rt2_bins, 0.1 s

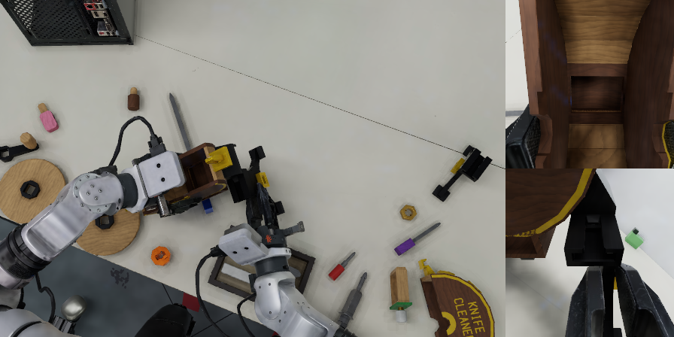R 321 42 103, 84 54 -6, 47 -67 57, 8. L 301 146 105, 57 -53 -62, -75 -64 -14, 62. Camera 105 -38 942, 28 11 -95, 37 -93 0

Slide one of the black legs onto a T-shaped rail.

0 129 129 128 128 128 128 255 128 128 128 128 128 128 187
